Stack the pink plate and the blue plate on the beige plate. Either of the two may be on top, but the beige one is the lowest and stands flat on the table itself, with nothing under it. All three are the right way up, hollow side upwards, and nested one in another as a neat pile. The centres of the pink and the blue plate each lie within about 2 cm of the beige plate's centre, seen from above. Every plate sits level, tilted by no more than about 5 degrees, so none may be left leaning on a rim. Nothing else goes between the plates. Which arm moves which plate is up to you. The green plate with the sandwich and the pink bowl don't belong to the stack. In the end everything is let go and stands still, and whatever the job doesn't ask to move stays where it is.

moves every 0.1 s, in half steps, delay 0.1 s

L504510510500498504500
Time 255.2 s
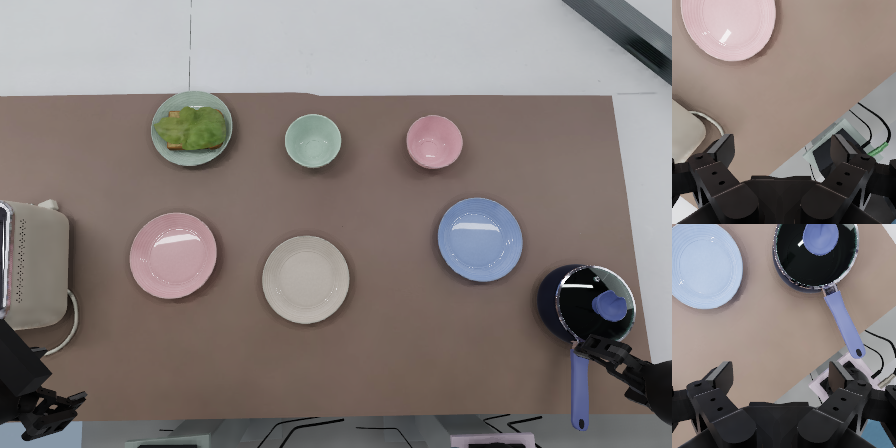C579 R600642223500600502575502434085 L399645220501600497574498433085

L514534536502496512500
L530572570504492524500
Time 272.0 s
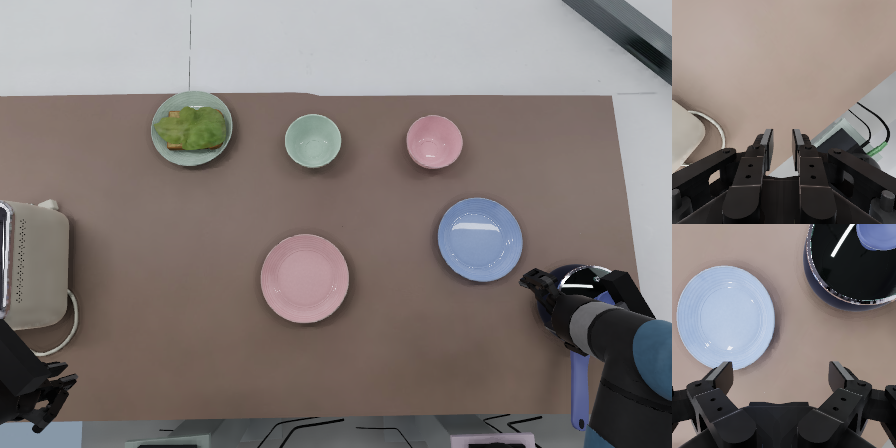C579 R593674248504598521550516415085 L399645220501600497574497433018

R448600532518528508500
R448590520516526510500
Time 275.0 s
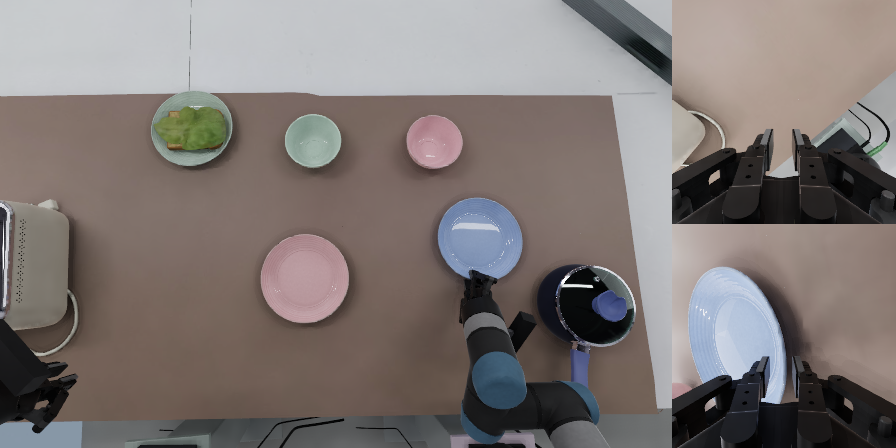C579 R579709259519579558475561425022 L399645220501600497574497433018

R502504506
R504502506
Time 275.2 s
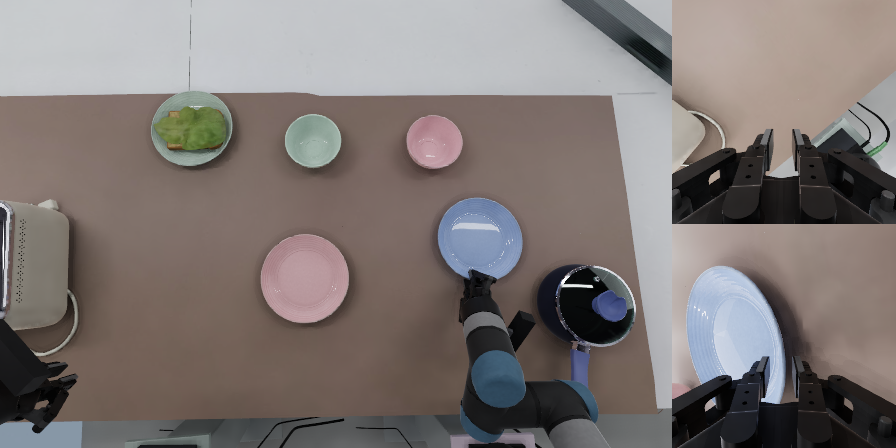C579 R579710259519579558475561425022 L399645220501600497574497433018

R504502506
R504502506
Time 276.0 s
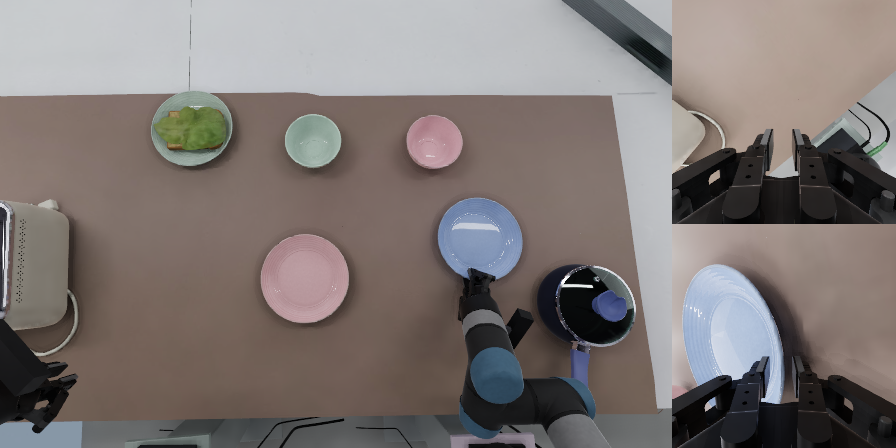C579 R579711260519579558475561425022 L399645220501600497574497433018

R504500506
R502498506
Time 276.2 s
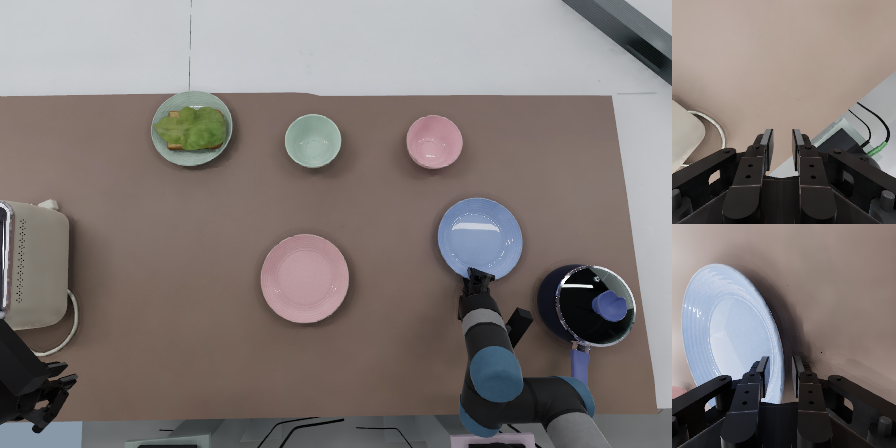C579 R579712261519579558475561425022 L399645220501600497574497433018

R502498504
R502498504
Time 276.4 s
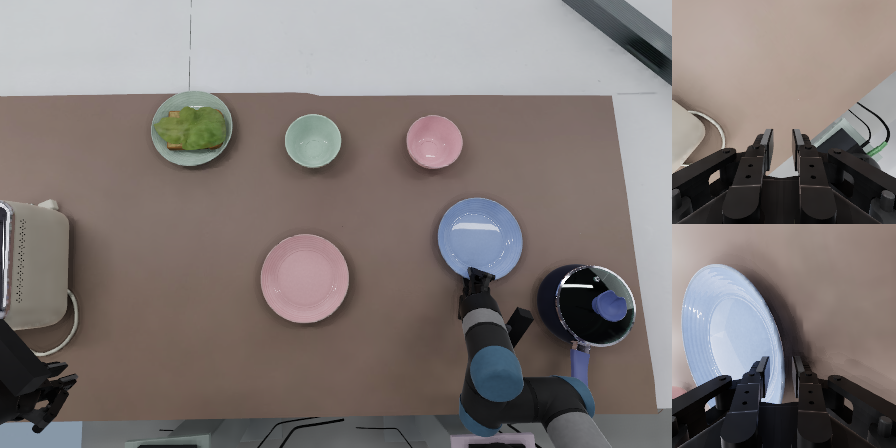C579 R579712261519579558475561425022 L399645220501600497574497433018

R502496502
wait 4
R500498502500500500478
R500498502500500500478
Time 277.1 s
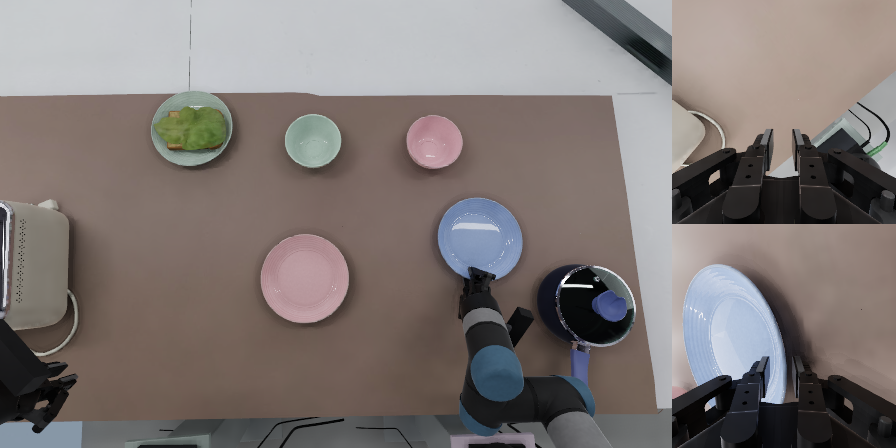C579 R579712261519579558475561425021 L399645220501600497574497433018

R500498500500500500481
R500498500500500500494
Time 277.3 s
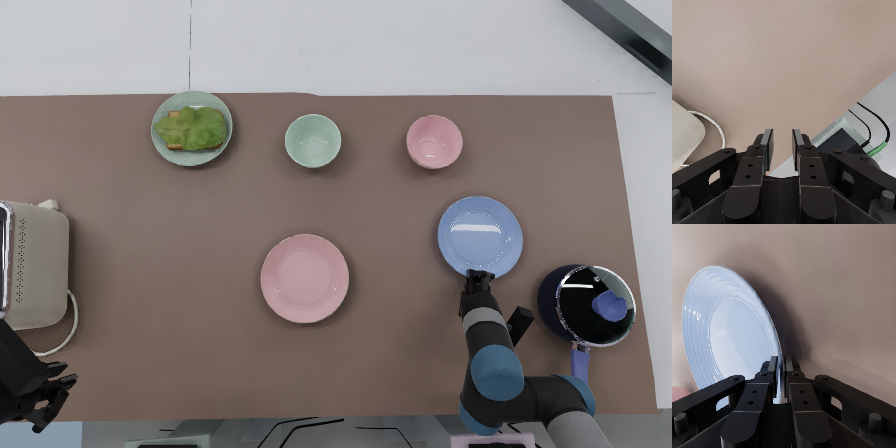C579 R579711261519579558475561425006 L399645220501600497574497433018

R500498500500500500494
R500498500500500500494
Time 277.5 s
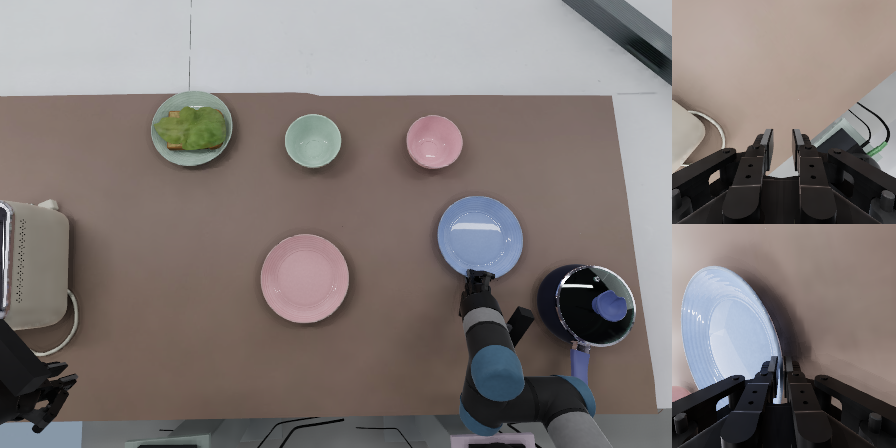C579 R579711261519579558475561425006 L399645220501600497574497433018

R500488500
R500478500
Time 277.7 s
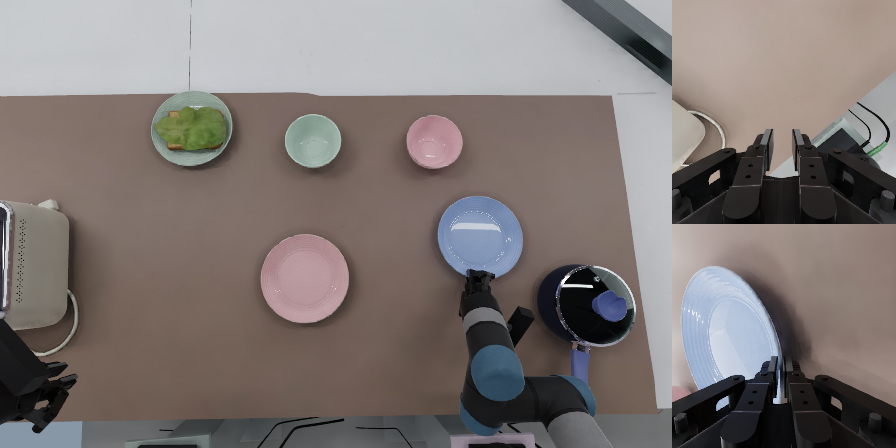C579 R579711261519579558475561425006 L399645220501600497574497433018

R500470500
R500468500
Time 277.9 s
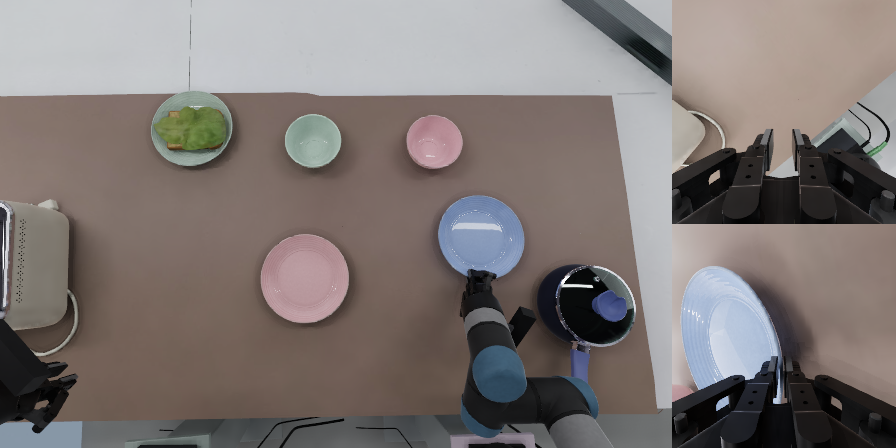C579 R579709261519579558475561425006 L399645220501600497574497433018

R500468500
R500468500
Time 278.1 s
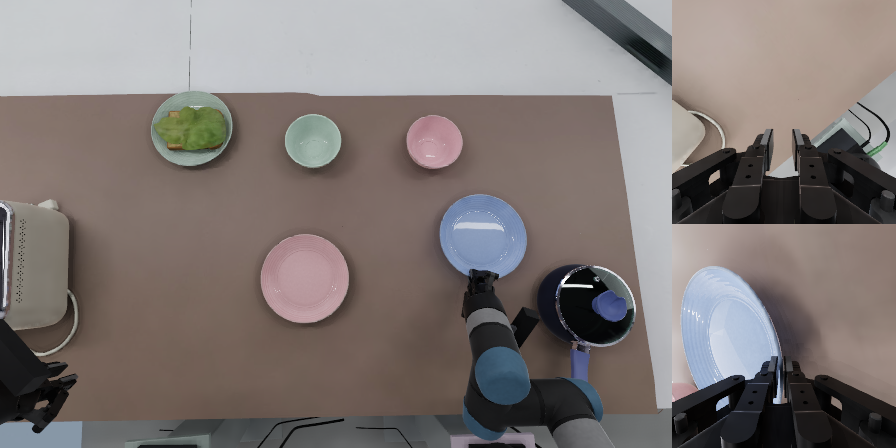C579 R579706261519579558475561425006 L399645220501600497574497433018

R500468502
R500468502
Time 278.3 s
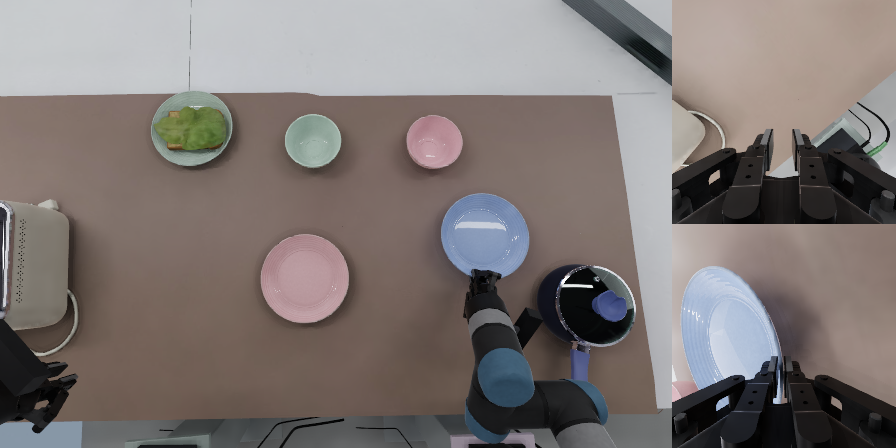C579 R579703261519579558475561425006 L399645220501600497574497433018

R500478502
R500490500
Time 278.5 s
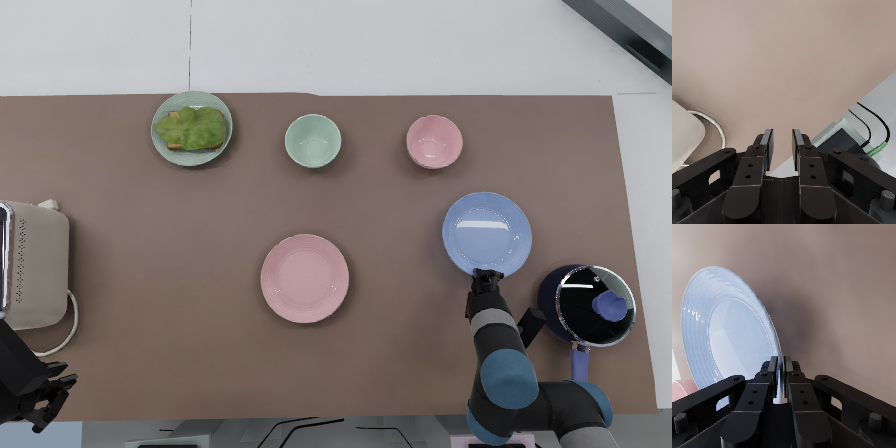C579 R579700261519579558475561425006 L399645220501600497574497433018

hold
hold
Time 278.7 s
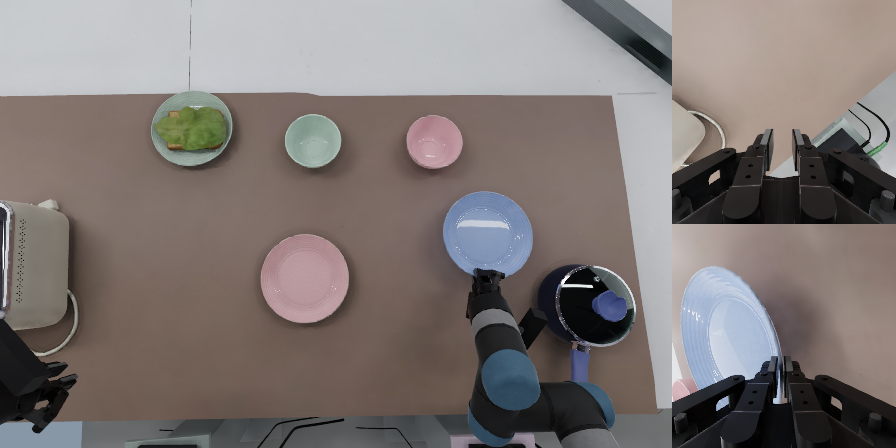C579 R579700261519579558475561425006 L399645220501600497574497433018

R464496504498486500494
R372492510496452500494
R248486499492408500494
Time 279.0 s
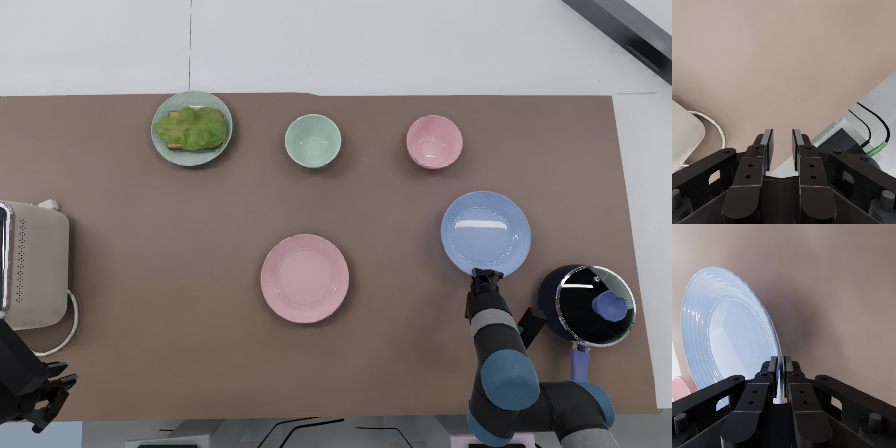C579 R575700261516579559479561423006 L399645220501600497574497433018

R156480465492376502494
R256486461494412502494
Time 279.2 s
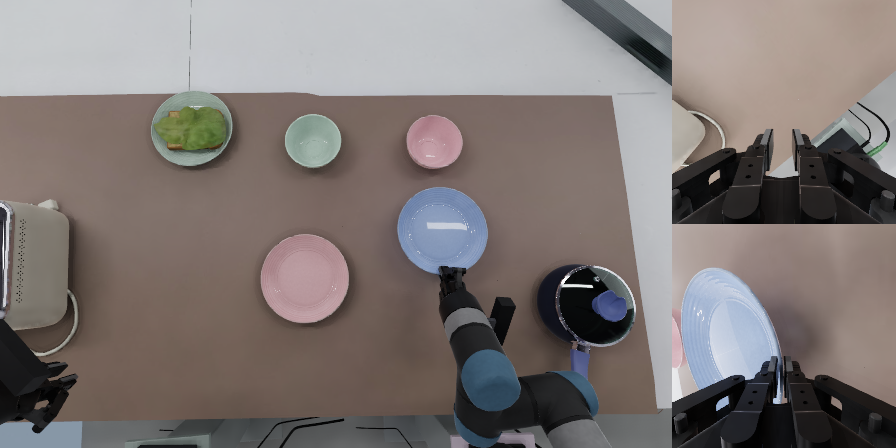C579 R551698261497581559504559419006 L399645220501600497574497433018

R264482431496414502494
R282482411498420502494
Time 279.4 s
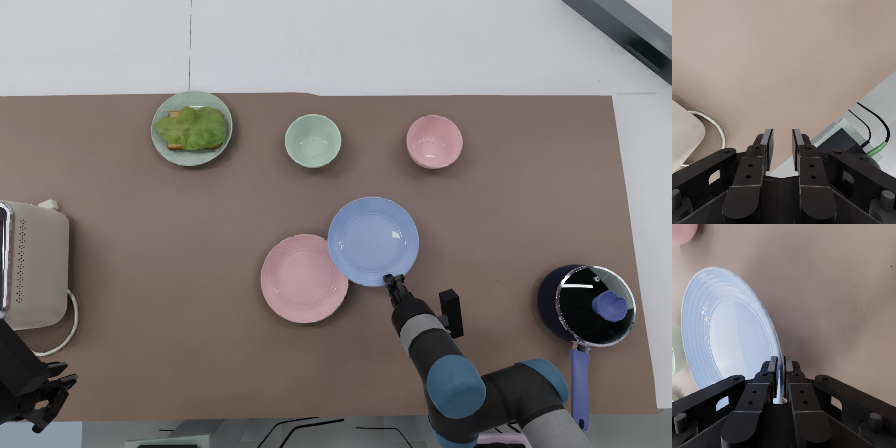C579 R527697257479582554527558423006 L399645220501600497574497433018

R312484419500430502494
R396494444500460502494
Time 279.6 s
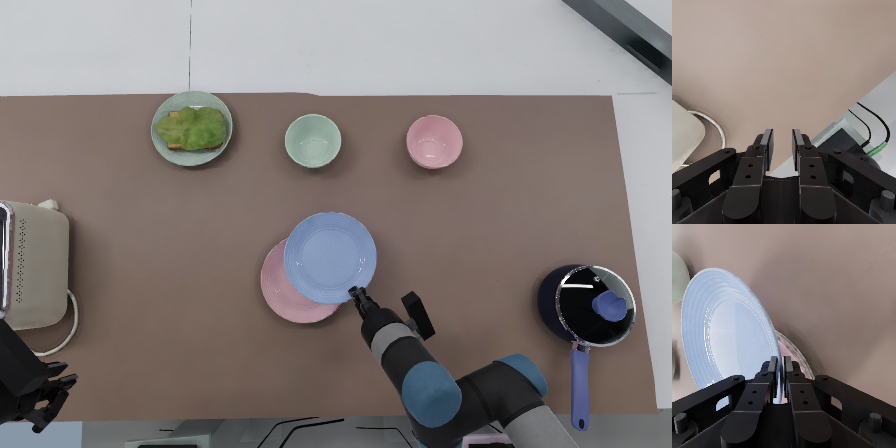C579 R506694249465582546546558433006 L399645220501600497574497433018

R466502480500486500494
R472500484500490500494
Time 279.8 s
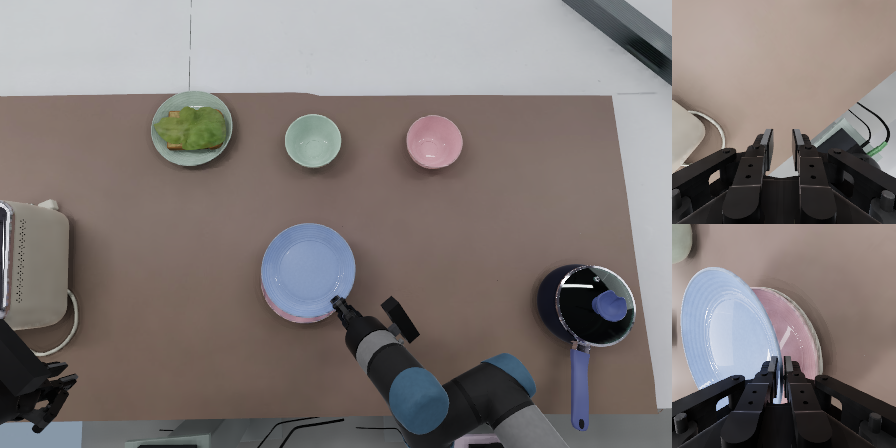C579 R500694245461581543552558438006 L399645220501600497574497433018

R498504498
R498504498
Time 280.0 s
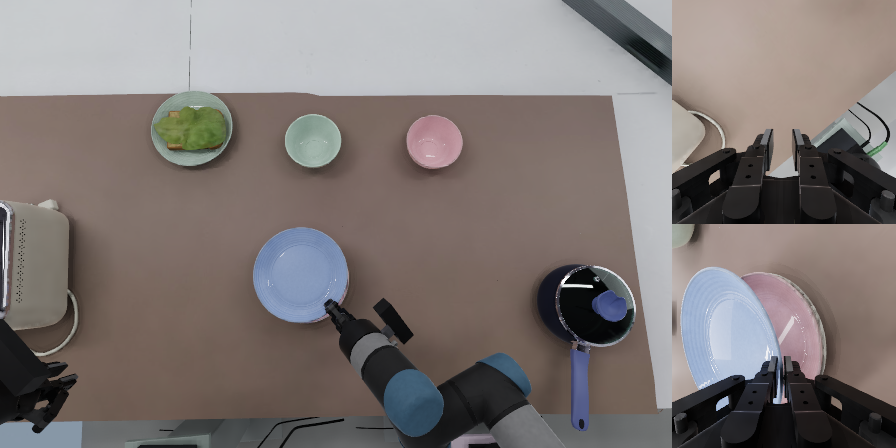C579 R498694244460581542553558439006 L399645220501600497574497433018

R498504498
R498504498
R498504498
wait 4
R500506500
R502512500
R502516500
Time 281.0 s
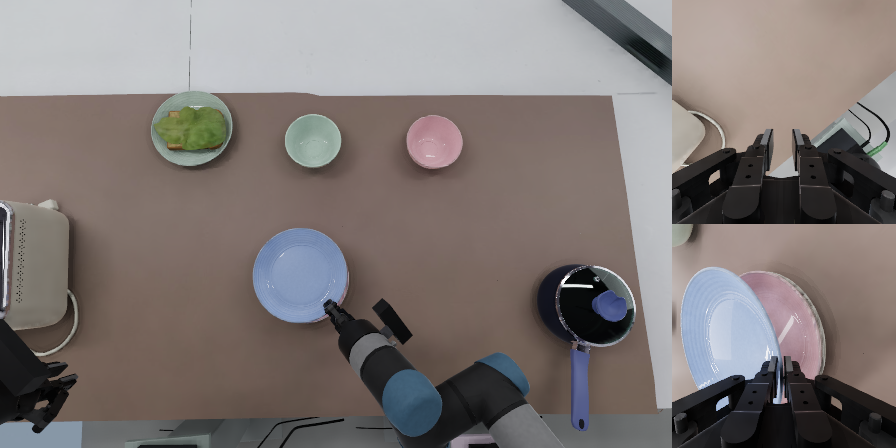C579 R498694244460581542553558439006 L399645220501600497574497433018

R502514500
R500512502
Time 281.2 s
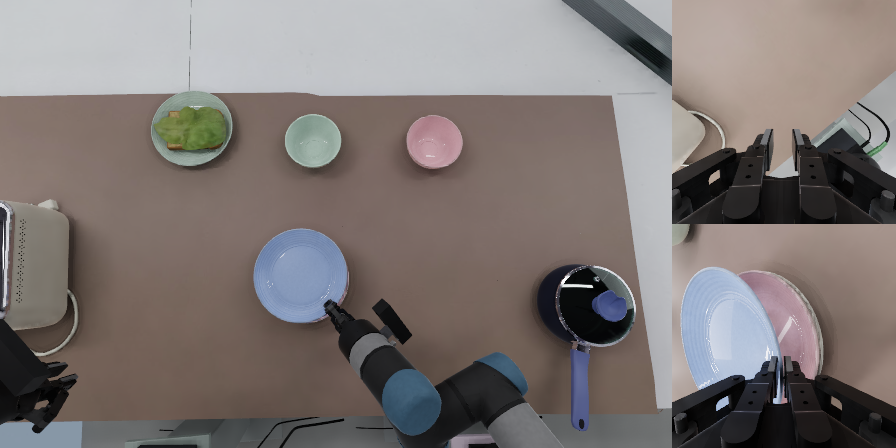C579 R498696244460581542553558439006 L399645220501600497574497433018

R502510502
R502510500
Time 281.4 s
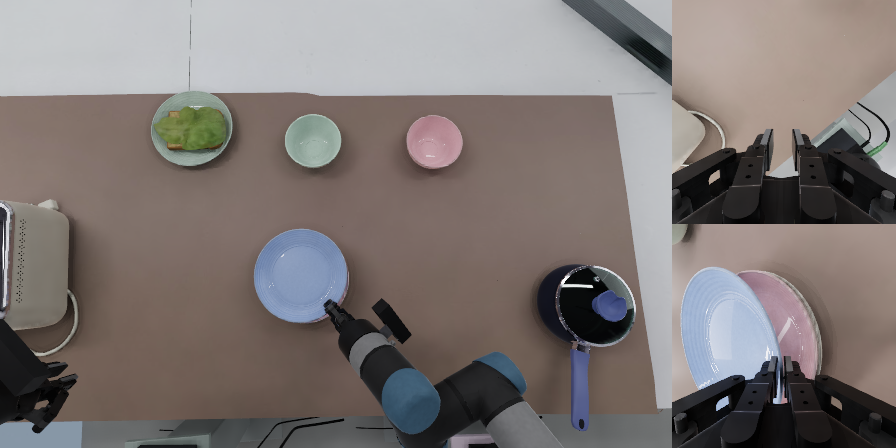C579 R498697244460581542553558439006 L399645220501600497574497433018

R502510500
R500510500
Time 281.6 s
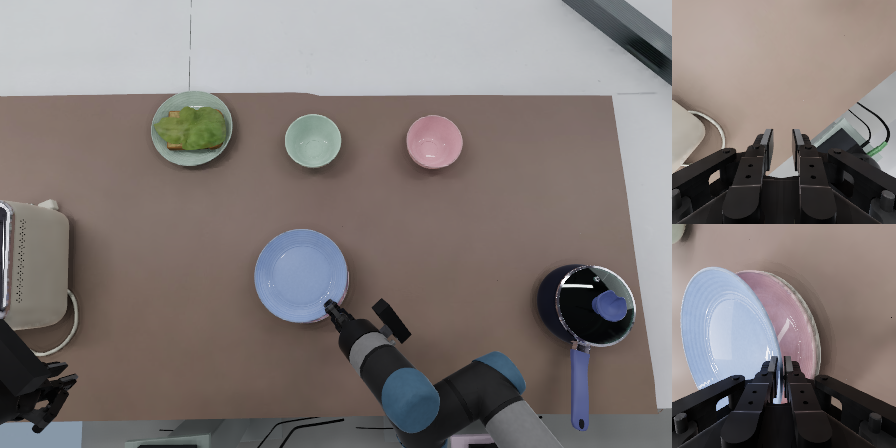C579 R498698244460581542553558439006 L399645220501600497574497433018

R500508502
R502506500
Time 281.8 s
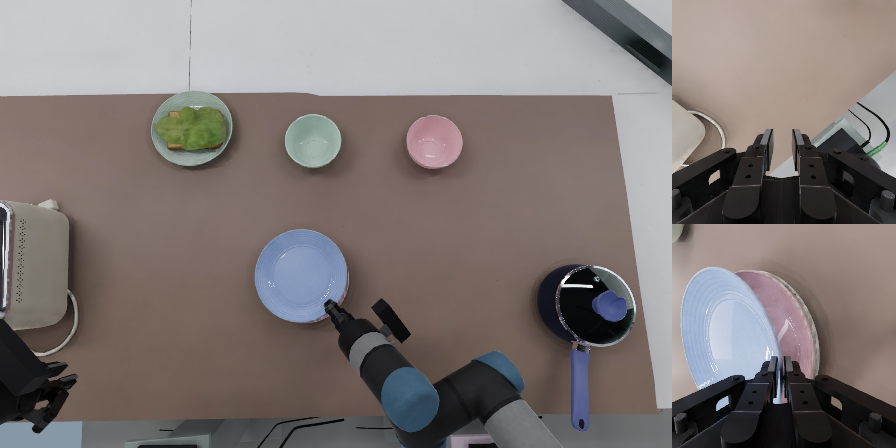C579 R498698244460581542553558439006 L399645220501600497574497433018

R502504500
R502506500
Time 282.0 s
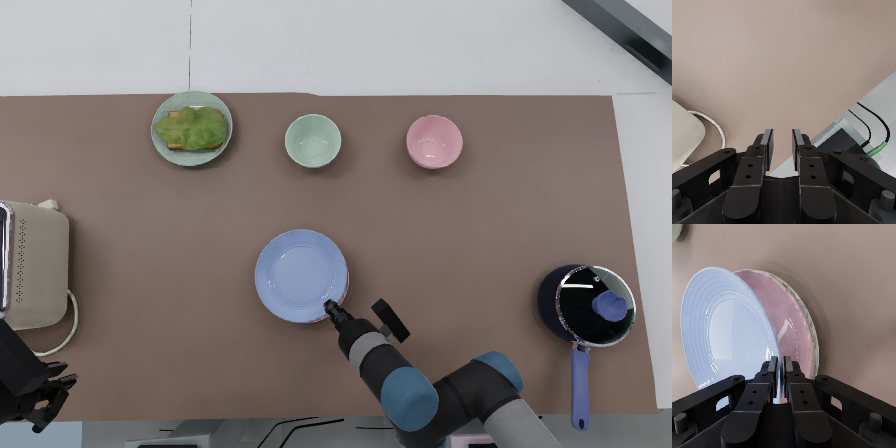C579 R498699244460581542553558439006 L399645220501600497574497433018

R502506502
R502506502
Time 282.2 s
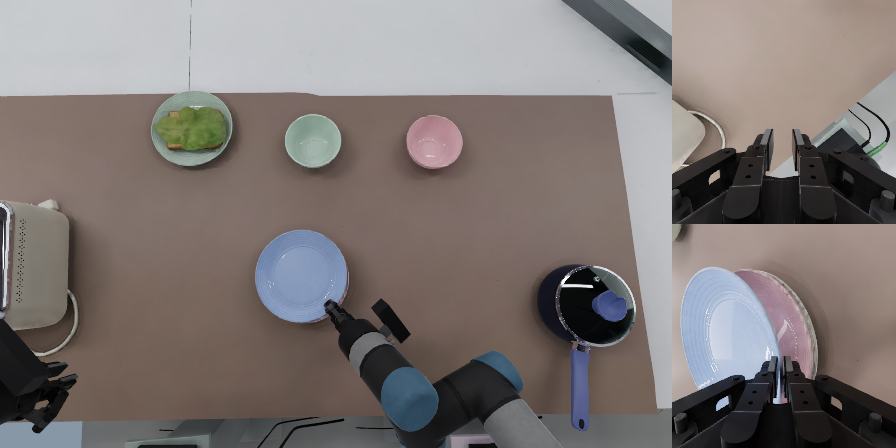C579 R498699244460581542553558439006 L399645220501600497574497433018

R502506502
R502506502
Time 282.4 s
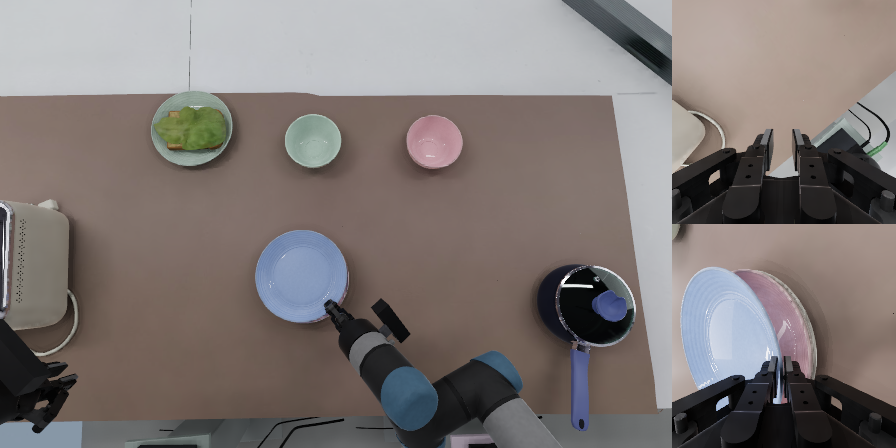C579 R498700244460581542553558439006 L399645220501600497574497433018

R502506502
R502506502
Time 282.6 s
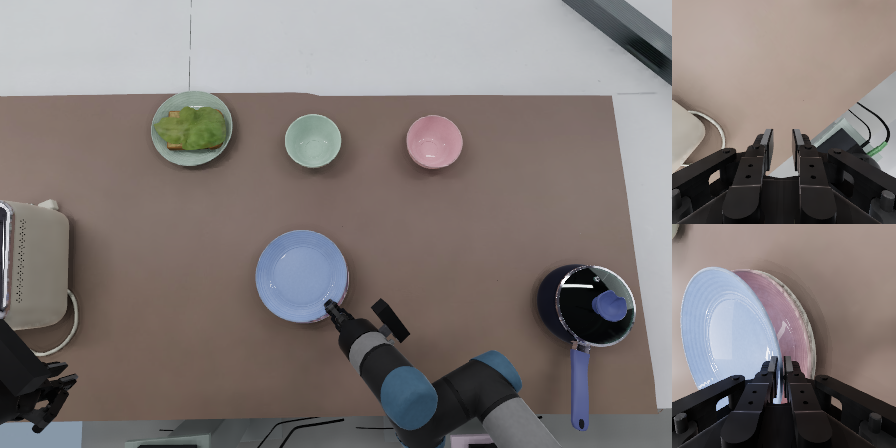C579 R498700244460581542553558439006 L399645220501600497574497433018

R502506502
R502506502
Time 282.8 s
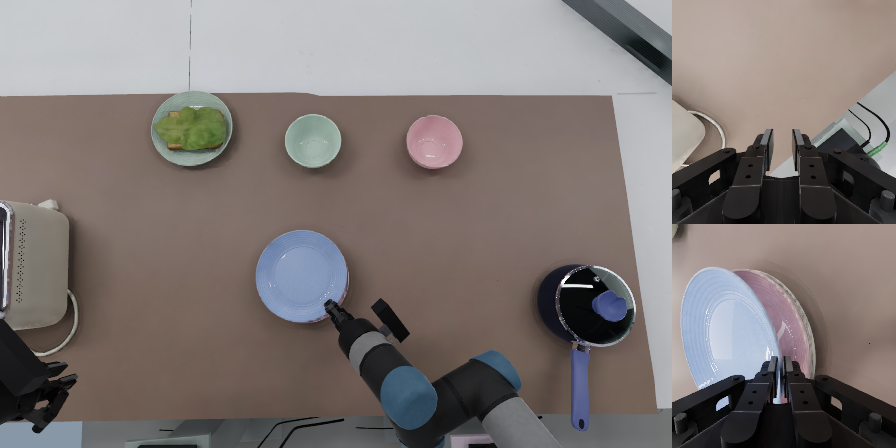C579 R498701244460581542553558439006 L399645220501600497574497433018

R502506502
R502504502
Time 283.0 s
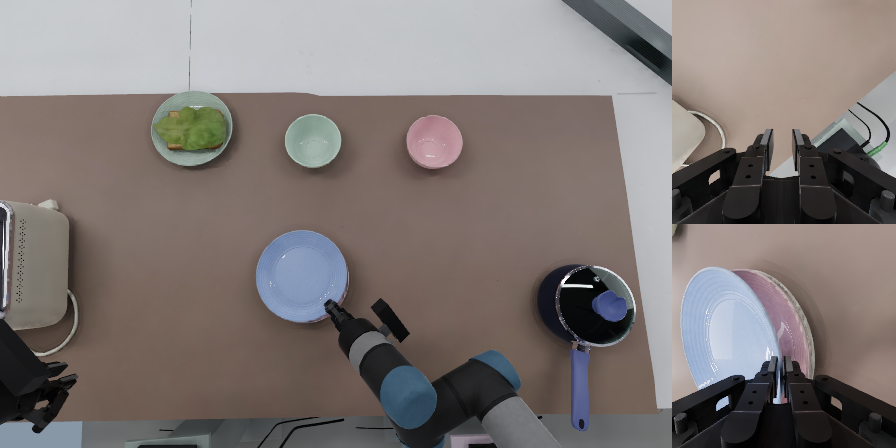C579 R498701244460581542553558439006 L399645220501600497574497433018

hold
hold
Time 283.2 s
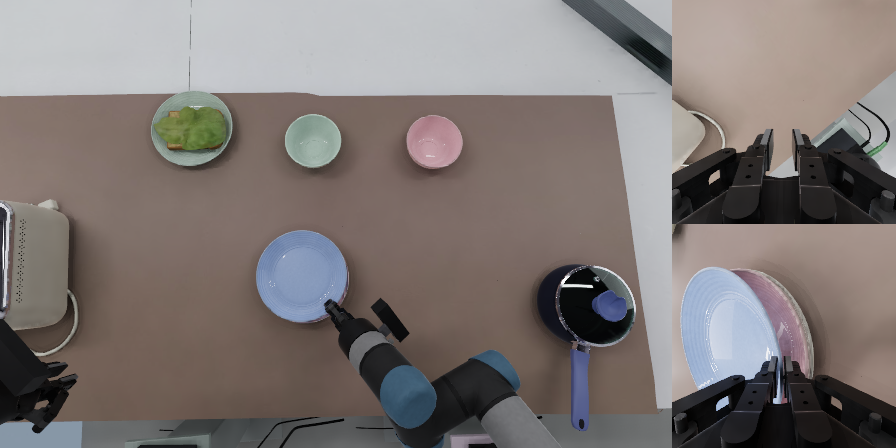C579 R498702244460581542553558439006 L399645220501600497574497433018

hold
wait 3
R500502500488500490514
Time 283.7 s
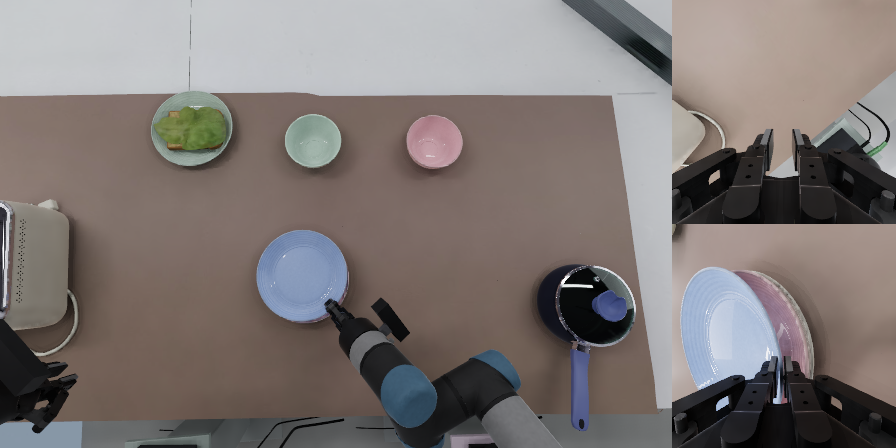C579 R498702244460581542553558439006 L399645220501600497574497433018

R500504498476498480512
R500502500468498472512
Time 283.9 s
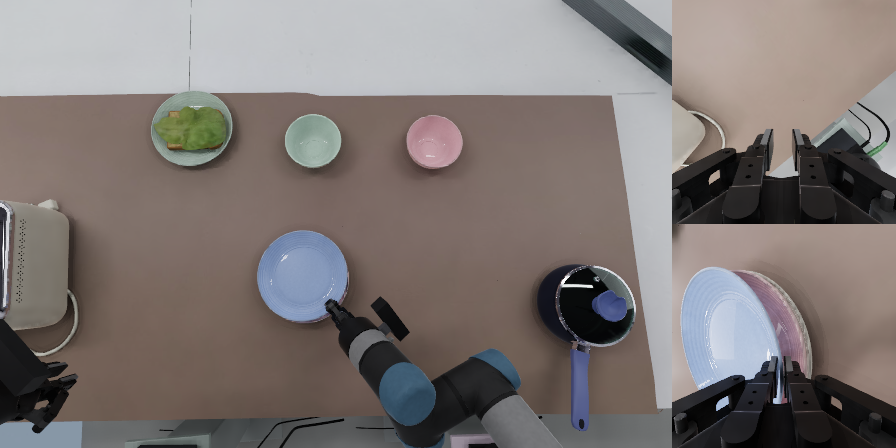C579 R498702244463584539555554436011 L399645220501600497574497433018

R498500500468498470500
R498500500470500472500
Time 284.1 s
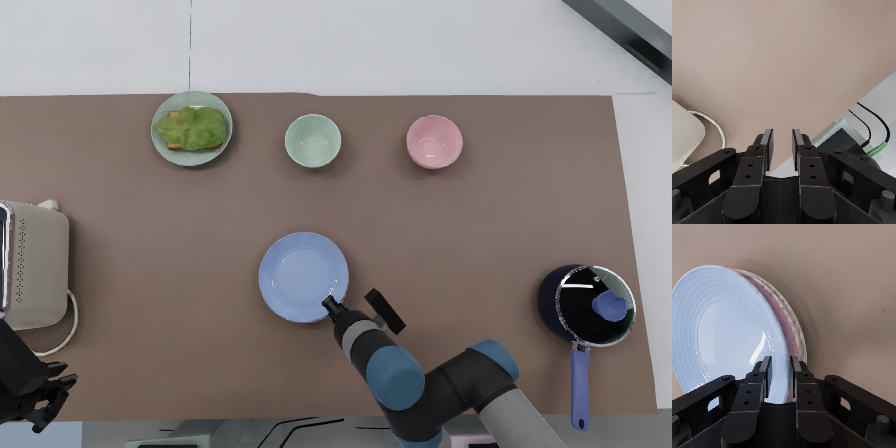C579 R498703244470591529560542432018 L399645220501600497574497433018

R498500498472498472500
R500498498480500482500
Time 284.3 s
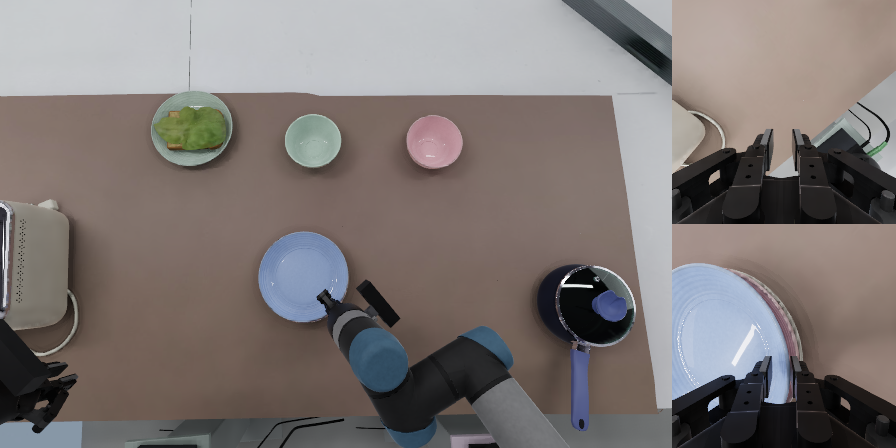C579 R499703244481596518564526428018 L399645220501600497574497433018

R500494498488498488500
R502486496494500494500
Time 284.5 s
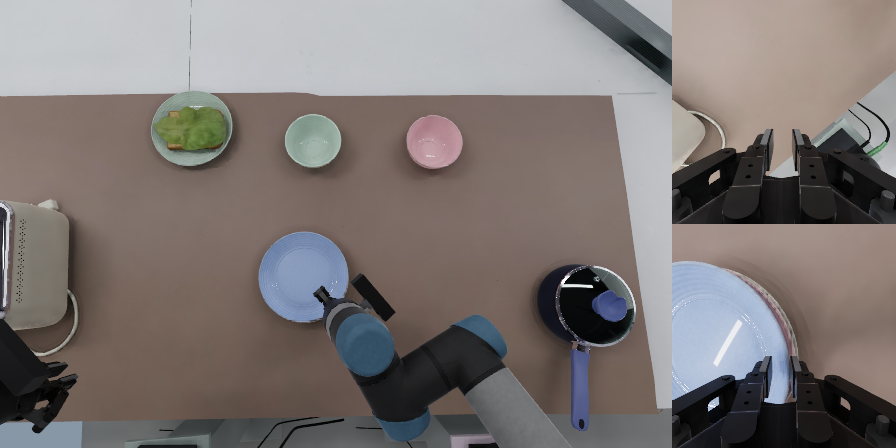C579 R499703243485598513565520427018 L399645220501600497574497433018

R502478496496500494500
R502472494
